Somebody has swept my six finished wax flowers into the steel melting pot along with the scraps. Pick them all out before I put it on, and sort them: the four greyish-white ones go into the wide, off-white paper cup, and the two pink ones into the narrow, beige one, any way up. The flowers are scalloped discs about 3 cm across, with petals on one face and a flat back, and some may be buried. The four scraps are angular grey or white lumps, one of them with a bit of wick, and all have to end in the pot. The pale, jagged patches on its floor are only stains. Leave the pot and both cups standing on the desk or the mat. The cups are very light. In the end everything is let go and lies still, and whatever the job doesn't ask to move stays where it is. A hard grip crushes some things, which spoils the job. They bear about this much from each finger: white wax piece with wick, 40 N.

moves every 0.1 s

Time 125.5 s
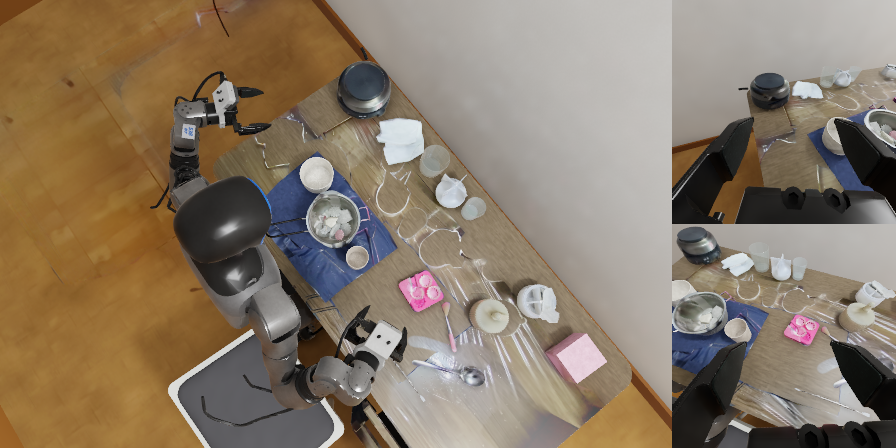C578 R529746253541558571585503448082e480744217 L462750372593528523526494403082e414759325

L505502494503505504500
L511505489506511508500
L515506485509515511500
L516506484511517512500
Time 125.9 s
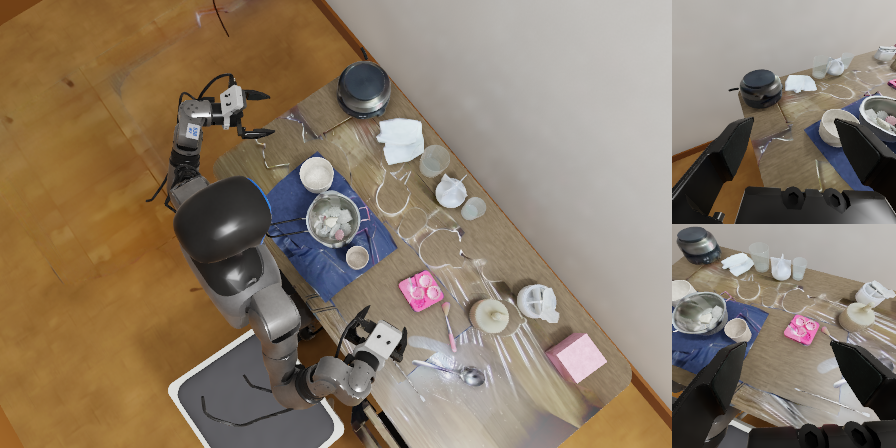C578 R529746253541558571585503448082e480744217 L466752368593535514514502401082e412757326

L516507483510516512500
L516507483510516512500
L515507483510516512500
L515507483510516512500e493486514
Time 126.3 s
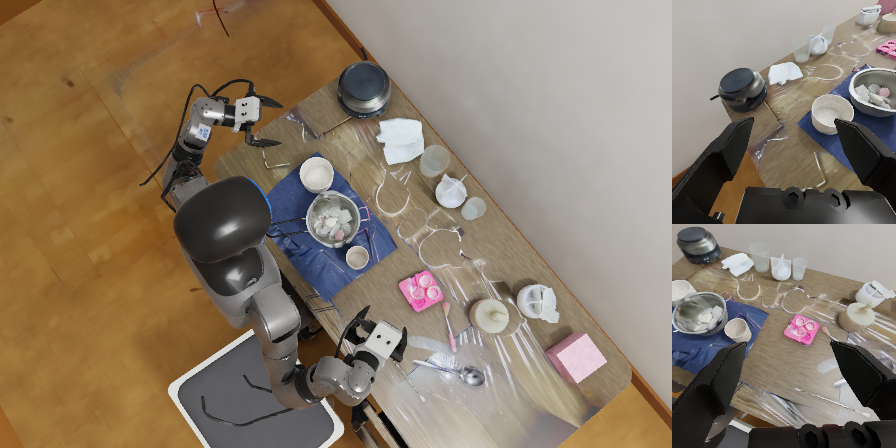C578 R529746253541558571585503448082e480744217 L471754362588547501493515401082e411754330

L514507483510516512500e494485516
L515506483510516511500
L515506483509516510500
L514505484510516511500
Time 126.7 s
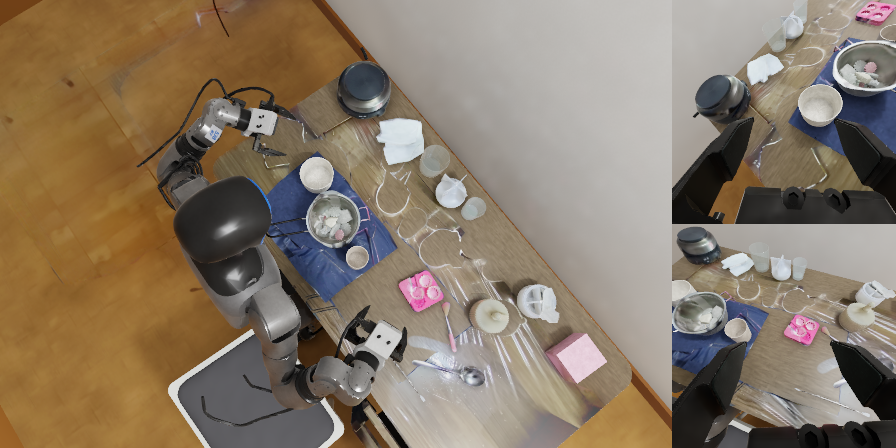C578 R529746253541558571585503448082e480744217 L476757356579560489471522407082e410749336

L514507484510515511500
L514507483510515511500
L513508482509514511500
L513508482509515512500
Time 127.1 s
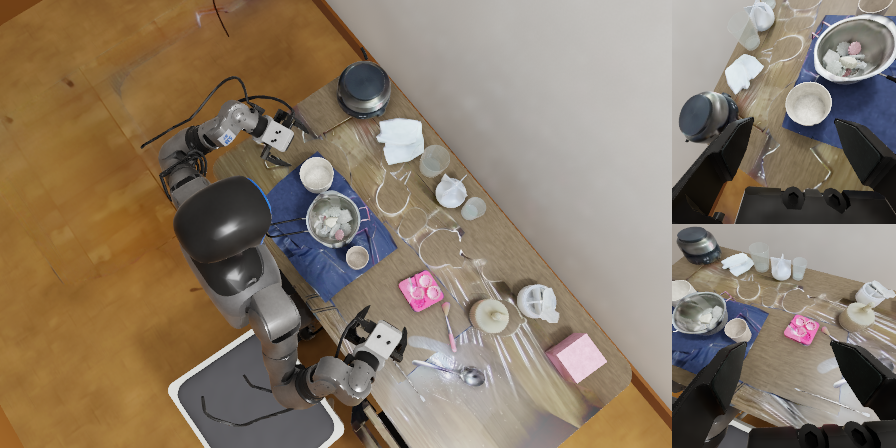C578 R529746253541558571585503448082e480744217 L481759349567572482449527418082e414744343

L512508482510514512500
L512509482510514512500
L511510481509514512500
L511510482509514512500
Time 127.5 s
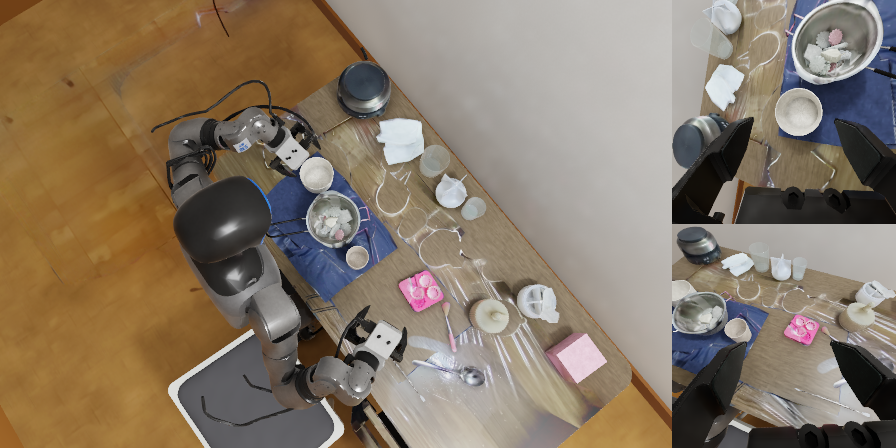C578 R529746253541558571585503448082e480744217 L486761342553582479431528433082e422739350

L509511482509514513500
L508512481510514513500
L509512481510514513468
L511511480510514512468
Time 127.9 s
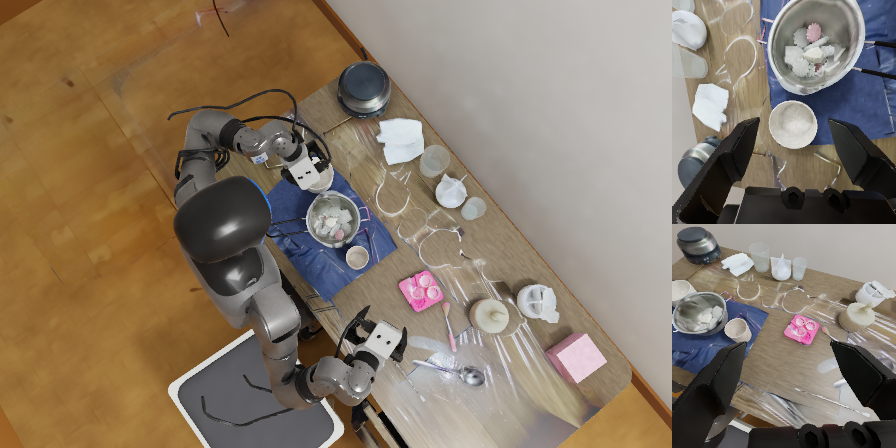C578 R529746253541558571585503448082e480744217 L490764334537591480415524452062e435734354

L512511481510513512481
L512512482510512513500e544483499
L512511482510513513500e544481495
L512511480510513513500
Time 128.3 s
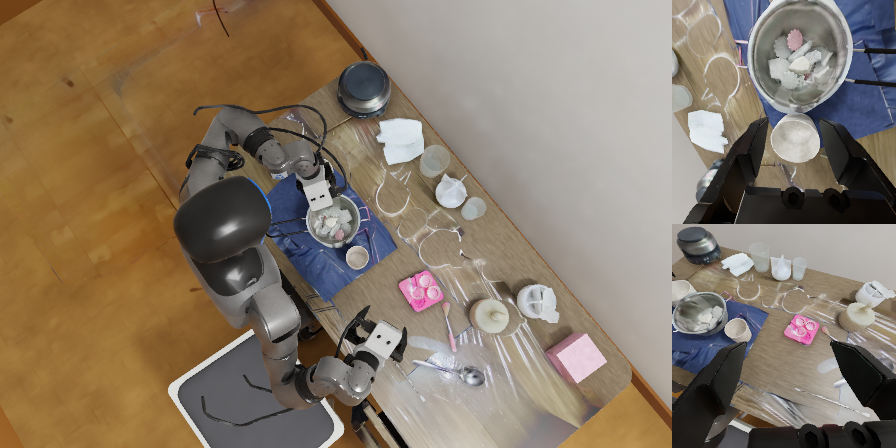C578 R529746253541558571585503448082e480744217 L494768326520597486405515472051e450729353

L511511482509512512500
L512507486509509509500
L512503491507508506500
L510499495505505502500e516485493
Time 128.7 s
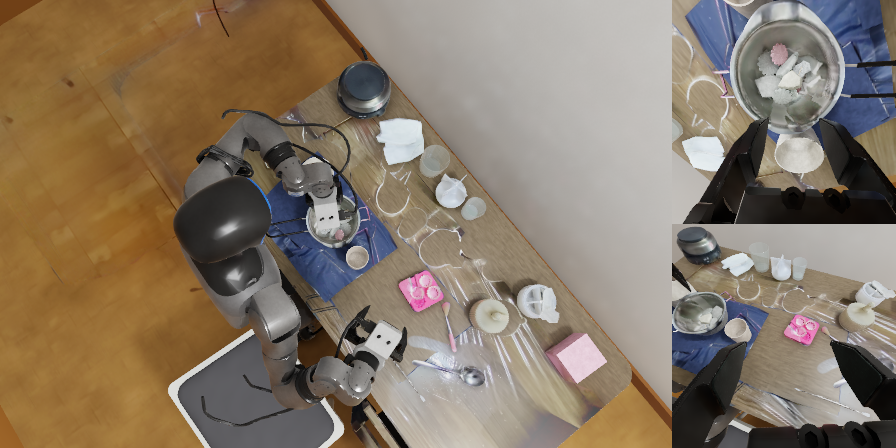C578 R529746253541558571585503448082e480744217 L496772320506600492401504486051e462727348

L510498497504503501500e513484494
L509498494503503501500
L510499494503503501500
L510497495503504501500
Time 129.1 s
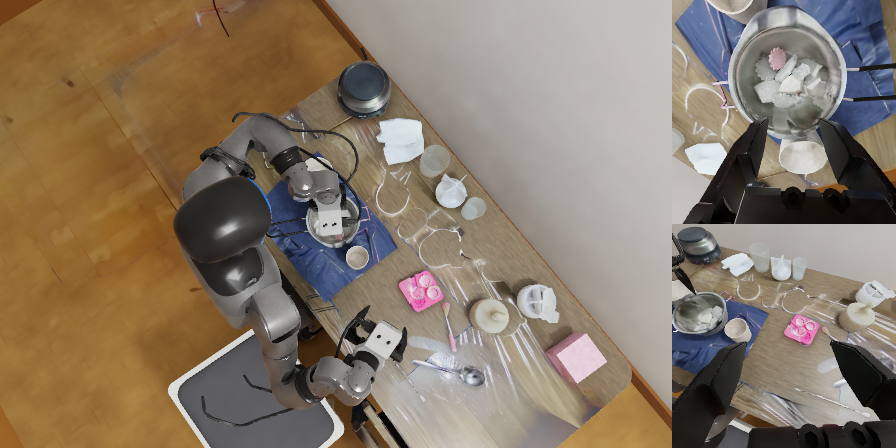C578 R529746253541558571585503448082e480744217 L498773318501600496400500491051e466723346

L510496495503504501500
L510496494503504501500
L510496495502503500500e510488492
L509495498e507488495
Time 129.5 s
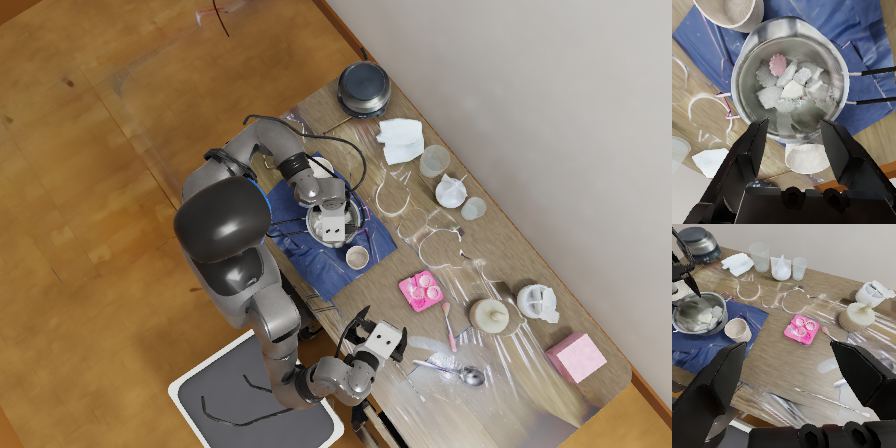C578 R529746253541558571585503448082e480744217 L499773316497600499400497496051e469722343

L507495499
L506495499
L507493500500500497500
L508493500500500497500
